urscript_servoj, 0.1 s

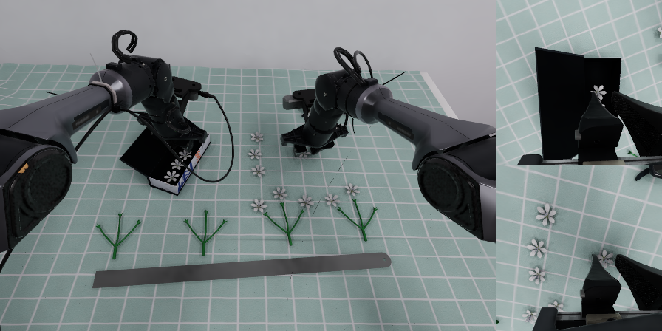R joints 20 133 -110 0 55 7, 495 -121 20, 26 7 -96, 22 -98 -1, 35. L joints -20 123 -101 -2 55 6, 478 159 51, 25 -10 -96, -36 -93 1, 28. Camera 26 34 542, 63 -3 -78, -1 -100 4
servoj([0.3515, 2.3202, -1.9258, -0.0029, 0.9655, 0.1202]) # right
rq_move(165) # right
servoj([-0.3405, 2.1529, -1.7703, -0.0435, 0.9525, 0.1062]) # left
rq_move(182) # left

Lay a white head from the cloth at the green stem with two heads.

servoj([0.3526, 2.3284, -1.9107, -0.0030, 0.9456, 0.1261]) # right
rq_move(163) # right
rq_move(184) # left
